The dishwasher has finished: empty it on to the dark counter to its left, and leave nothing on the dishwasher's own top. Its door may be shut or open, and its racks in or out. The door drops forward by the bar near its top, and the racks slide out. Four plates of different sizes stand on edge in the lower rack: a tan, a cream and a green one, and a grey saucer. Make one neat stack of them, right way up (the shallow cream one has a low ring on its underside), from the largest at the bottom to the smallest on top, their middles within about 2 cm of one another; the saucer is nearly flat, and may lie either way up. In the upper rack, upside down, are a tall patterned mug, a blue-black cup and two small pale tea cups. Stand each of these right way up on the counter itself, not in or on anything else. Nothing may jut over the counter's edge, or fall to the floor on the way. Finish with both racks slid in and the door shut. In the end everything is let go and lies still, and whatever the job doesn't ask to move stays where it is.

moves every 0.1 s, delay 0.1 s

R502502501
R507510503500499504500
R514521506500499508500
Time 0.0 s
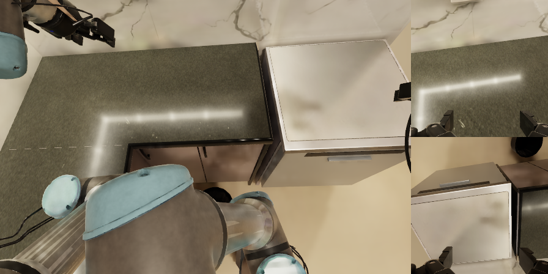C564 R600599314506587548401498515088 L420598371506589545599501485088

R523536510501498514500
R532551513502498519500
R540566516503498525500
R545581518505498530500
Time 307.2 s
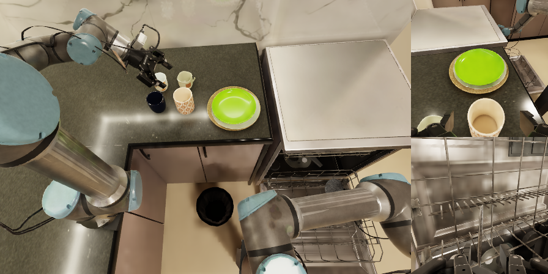C564 R678827315460584536410456504042 L455656389569571487482500402088

R499502499
R499502499
R499502499
hold
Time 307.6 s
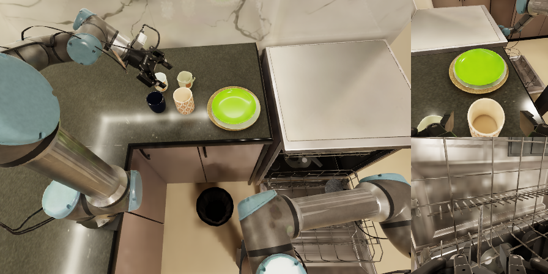C564 R678827315459584536411455504042 L455656389569571487482500402088

hold
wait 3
R499503501500501500500
R498506502500502500500
R497509503500503500500
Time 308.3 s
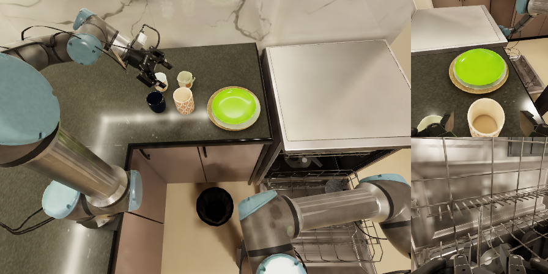C564 R678828314459584536411455504042 L455656389569571487482500402088

R497508503
R497509504
R496509504
R496509505
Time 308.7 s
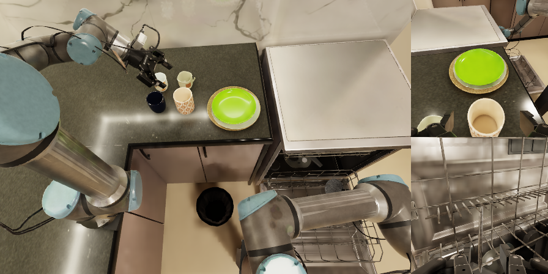C564 R677830315460584537411455506042 L455656389569571487482500402088

R496508505
R496508505
R496507504
R497507504
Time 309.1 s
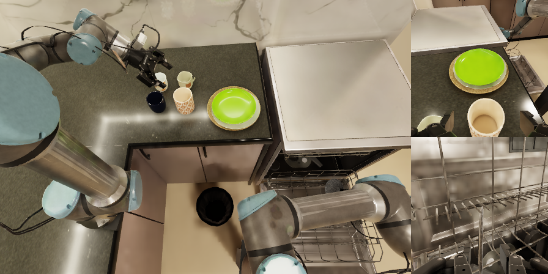C564 R676832316460584537411455506042 L455656389569571487482500402088

R497506504
R497505504
R497505504
R498504503500501500500
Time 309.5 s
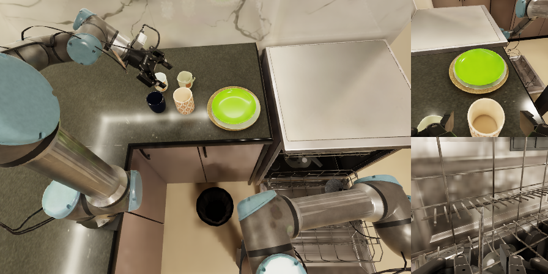C564 R676833316460584537411455506042 L455656389569571487482500402088

R498504503
R498504503
R498504503
R498503503
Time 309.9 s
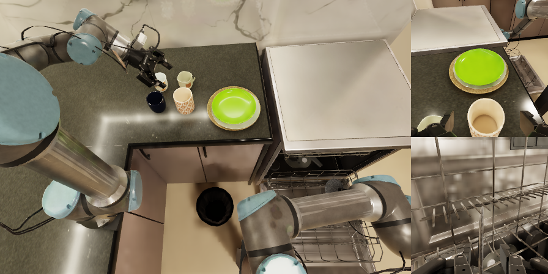C564 R675834317460584538411455507042 L455656389569571487482500402088

R498503503
R498503503
R498503503
R498504503
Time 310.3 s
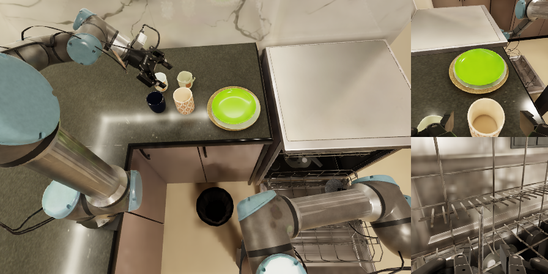C564 R675835317460584538411455507042 L455656389569571487482500402088

R498504502
R499503502
R499502502
R499501502
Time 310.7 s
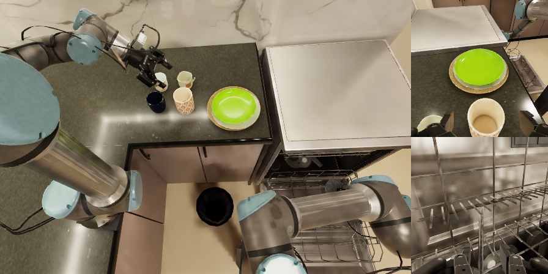C564 R674836318460584538411455507042 L455656389569571487482500402088

hold
hold
R500500501500500500460
R500500501500500500460
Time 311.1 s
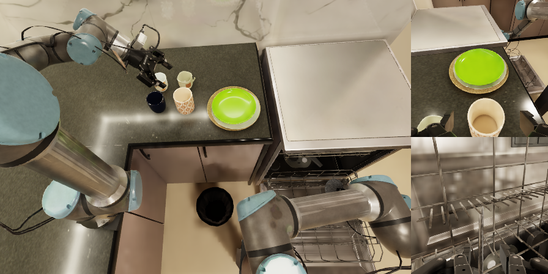C564 R674836318460584538411455507042 L455656389569571487482500402088

R500500500500500500460
hold
R500500500500500500472
R500500500500500500486
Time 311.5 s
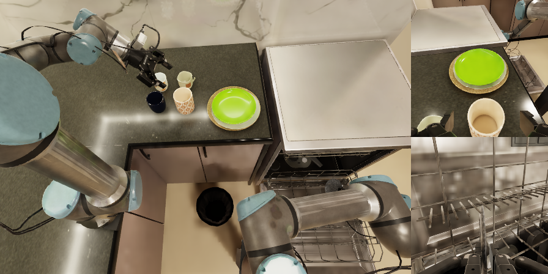C564 R675836318461584538411455507008 L455656389569571487482500402088

R499500499500500500493
R499500499500500500493
R499500499500500500493
hold
hold
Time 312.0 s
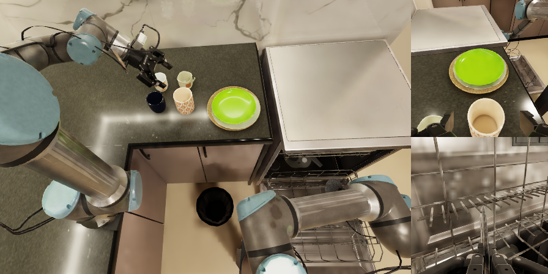C564 R675836318461584538411456507008 L455656389569571487482500402088

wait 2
R501495499
R502491499
R504485499
R505480499
R507477499
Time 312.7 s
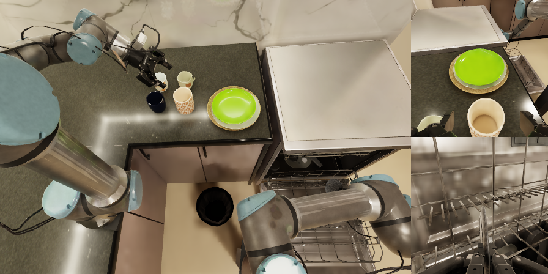C564 R674834318461584538411455507008 L455656389569571487482500402088

R508475499
R508476500
R509475500
R509475500
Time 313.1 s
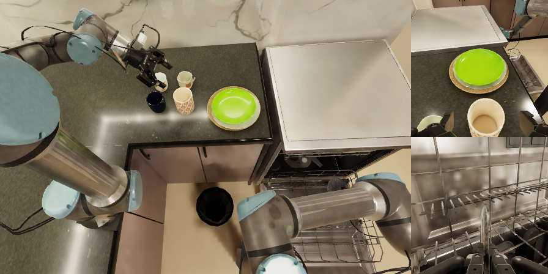C564 R676829318461584538411455507008 L455656389569571487482500402088

R509475499
R509474499
R509474499
R510474499
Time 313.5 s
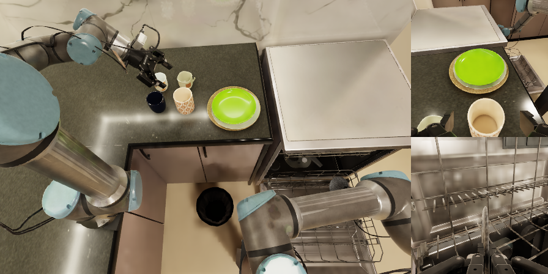C564 R677824318460584538411455507007 L455656389569571487482500402088

R508478500
R507484500
R506489500
R505493500
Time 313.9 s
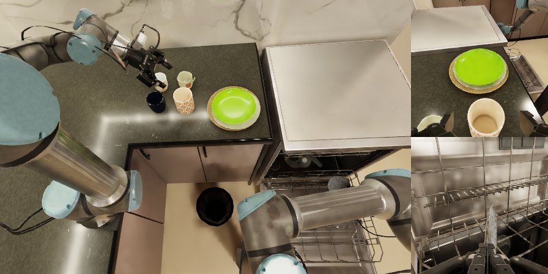C564 R678820318460584538411455507005 L455656389569571487482500402088

R505495500
R505496500
R504496500
R503497500
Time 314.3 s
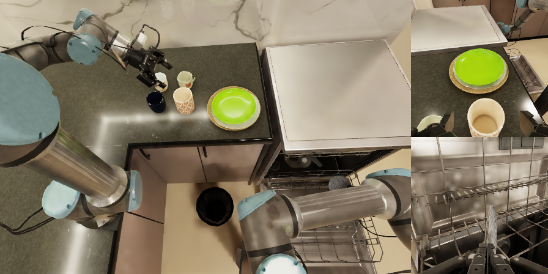C564 R679819318460584538411455507005 L455656389569571487482500402088

R502498500
hold
hold
hold
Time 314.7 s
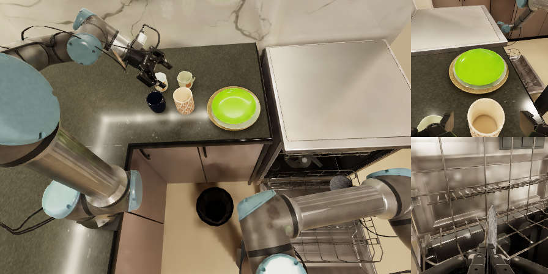C564 R679818318461584538411455507005 L455656389569571487482500402088

hold
R501497500500501501496
R507485499501504501496
R515466497502509501496
R524442495503515502496
R532416492504520502496
R537391488505526503496
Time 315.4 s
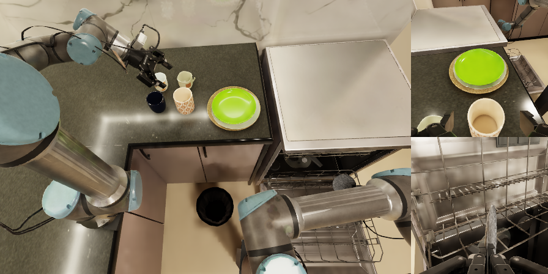C564 R682811317463583541412454512005 L455656389569571487482500402088

R537368483507530504496
R528393485506524503496
R524379482507527504496
R517366478509530505496
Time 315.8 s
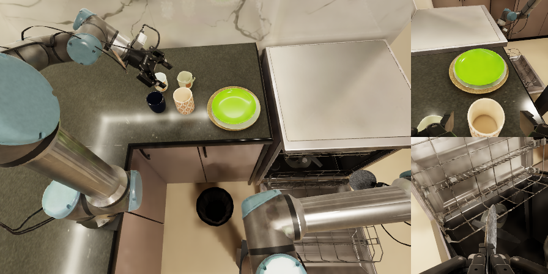C564 R691784314471580553417451528005 L455656389569571487482500402088

R511391482508524504496
R505374477509528505496
R495361474511530506496
R493388478509524505496
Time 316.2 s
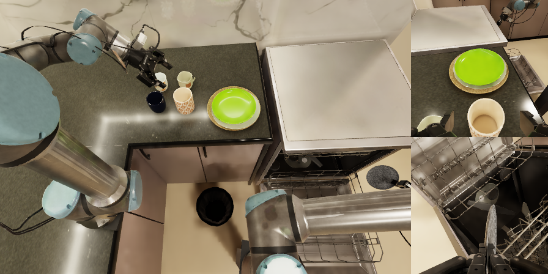C564 R694751308483574565429445544005 L455656389569571487482500402088

R484374475511527506496
R472367474513528507496
R475394480511523506496
R464386479513524507496
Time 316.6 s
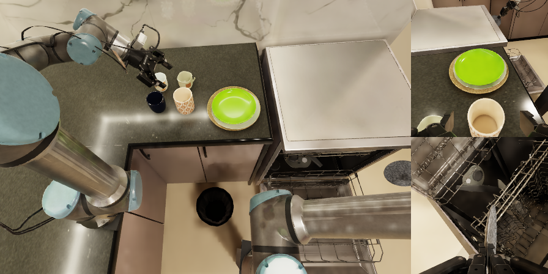C564 R690720302496567574442438553005 L455656389569571487482500402088

R454385480514525508496
R442381480516526508496
R452408485513521507496
R446413487513520507496
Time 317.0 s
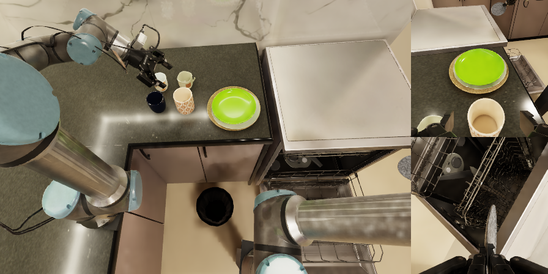C564 R681696298506559580455430555005 L455656389569571487482500402088

R444422490513518506496
R442427492514518506496
R443435495513516506496
R450448497511513505496
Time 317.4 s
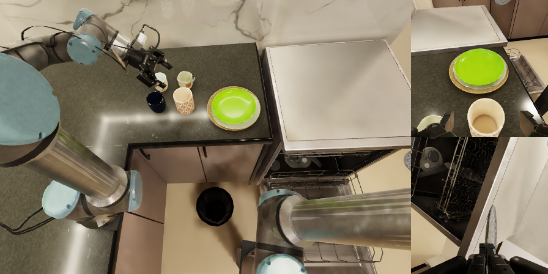C564 R666674295518550585469421553005 L455656389569571487482500402088

R462463498509510504496
R475477499506506503496
R486487500503504502496
R493494500
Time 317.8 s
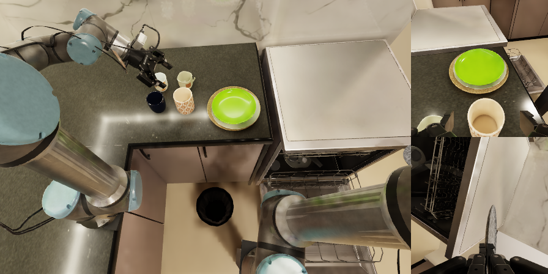C564 R658665295523544587476416549005 L455656389569571487482500402088

R497497500
hold
hold
hold
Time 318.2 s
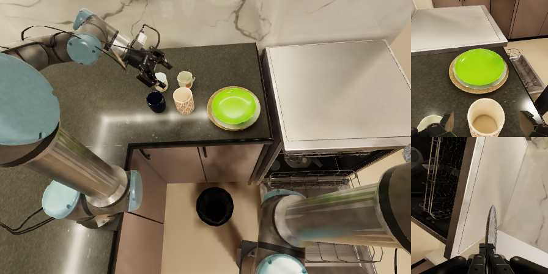C564 R657664295524544587476416549005 L455656389569571487482500402088

R498501505500499500496
R490502518500496501496
R478504538500492502496
R461507562499488504496
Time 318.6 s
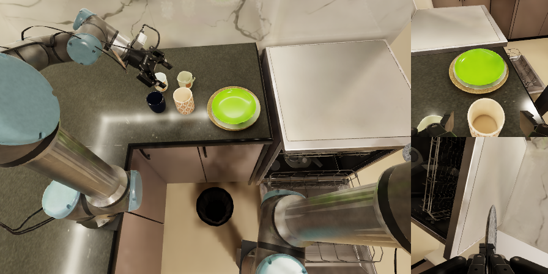C564 R656664297522544587476416549005 L455656389569571487482500402088

R442510584498483506496
R422513603497479508496
R433511584497482506496
R417512592497480507496
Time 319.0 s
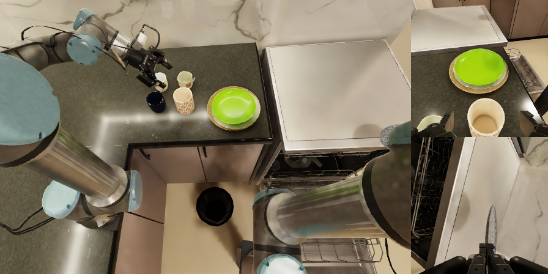C564 R642666318508546588473416546005 L455656389569571487482500402088

R398514598496477507496
R415511578496481506496
R393513585495478507496
R418510561496484505496
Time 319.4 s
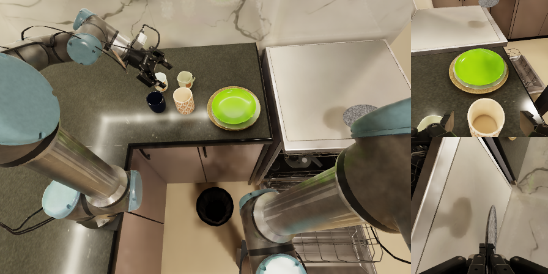C564 R625668337493548587471415544005 L455656389569571487482500402088

R395512568495480506496
R372513571494477506496
R392512556495481505496
R372513556494478505496
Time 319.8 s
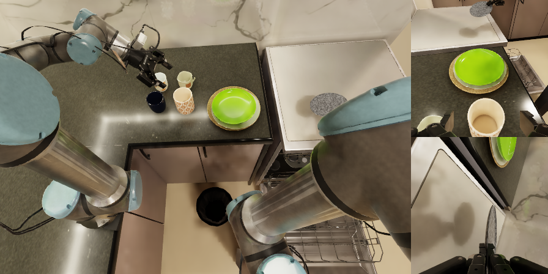C564 R597671357474551582467416542005 L455656389569571487482500402088

R404510538496484504496
R386511537495482504496
R372512533494480504496
R394510525495483503496
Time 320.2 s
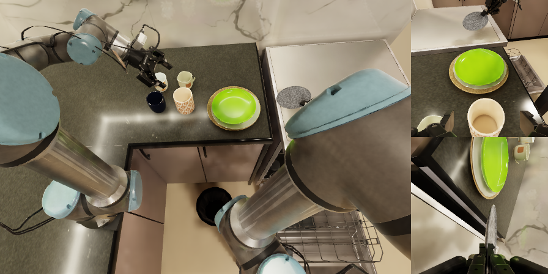C564 R574673367462553576464416541005 L455656389569571487482500402088

R385511520494482503496
R386510514494482503496
R387510509494483502496
R398509505495485502496
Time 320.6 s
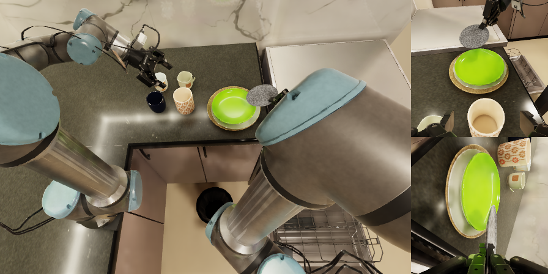C564 R543676373448555565460417539005 L455656389569571487482500402088

R421507502496488501496
R448505500498492501496
R469504499498495500496
R484503499
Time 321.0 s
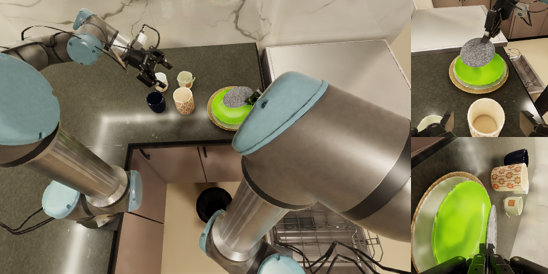C564 R526677374442556559458417537005 L455656389569571487482500402088

R492503499
R496502500
R498502500
hold
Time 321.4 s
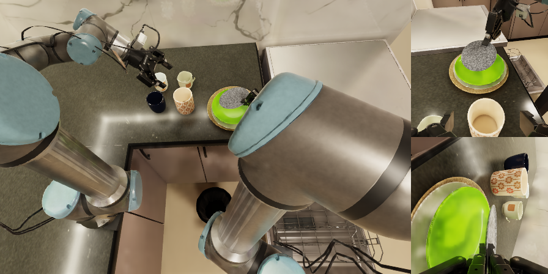C564 R523677374441557558457418537005 L455656389569571487482500402088

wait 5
R500503499
R501507499500501501496
R501510499
R501509498
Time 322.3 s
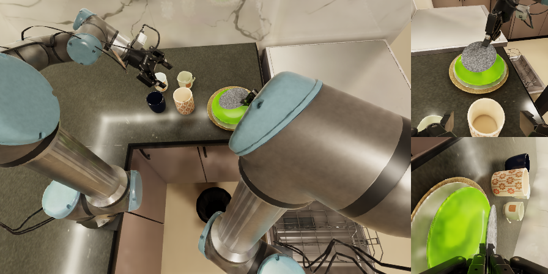C564 R523678374441557557457418537005 L455656389569571487482500402088

R501509499
R501509499
R501509499
R501509499
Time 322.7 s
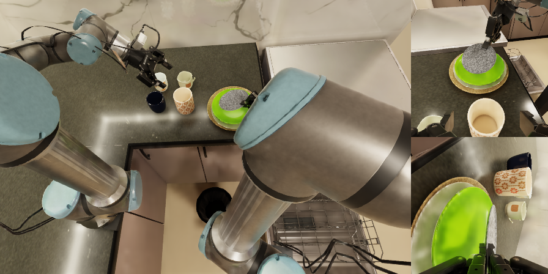C564 R523681374441557558458418538005 L455656389569571487482500402088

R500509499
R500508499
R500507499
R500507499
